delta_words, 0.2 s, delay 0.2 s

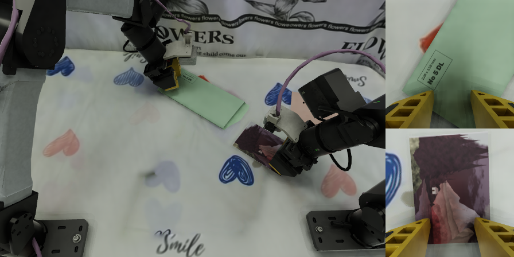R 208 505 273, -30 92 24, 63 0 78, 52. L -41 498 498, 49 87 -4, -9 0 -100, 42. Camera 520, 1 83 56, 100 -1 0

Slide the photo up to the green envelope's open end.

R right 25 down 4 away 24 tipaway 4 ccw 3 tipleft 6 close 1 L left 4 down 10 near 4 tipnear 1 tipleft 2 close 1
